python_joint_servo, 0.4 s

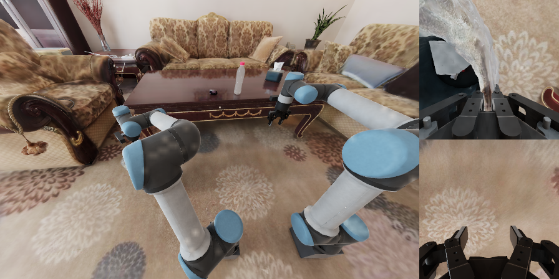R joints -178 -83 85 -92 -90 -8, 540 -104 475, 0 0 -100, 17 -99 0, 60. L joints -141 -60 77 -106 -90 -96, 452 784 322, 0 0 -100, 71 70 0, 4. Camera -164 341 970, 74 -2 -67, -1 -100 2
right.servo_j([-3.112, -1.445, 1.479, -1.599, -1.572, -0.142])
right.gripper.move(0.060)
left.servo_j([-2.467, -1.048, 1.343, -1.858, -1.570, -1.678])
left.gripper.move(0.004)

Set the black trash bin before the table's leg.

left.servo_j([-2.627, -1.262, 1.643, -1.944, -1.573, -2.028])
left.gripper.move(0.000)
